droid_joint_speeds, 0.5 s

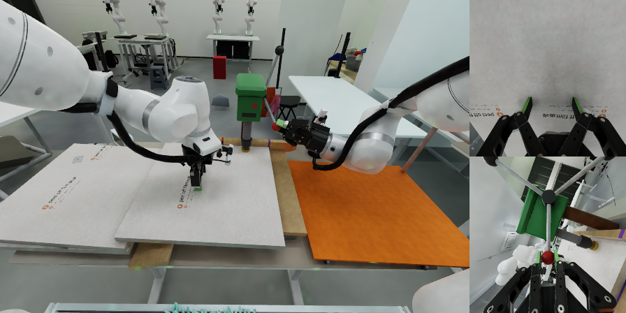R joints 0 4 1 -141 113 92 -79, 534 -157 237, 35 92 18, 43 1 -90, 33. L joints -57 0 21 -130 1 130 59, 419 110 81, 0 -1 -100, -100 4 0, 82. Camera -72 8 576, 79 -3 -62, -1 -100 3

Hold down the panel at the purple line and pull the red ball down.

[0.03, -0.38, 0.03, -0.09, -0.04, 0.31, 0.75, 1.00, 0.00, -0.04, 0.00, 0.02, 0.02, -0.06, -0.01, 0.00]
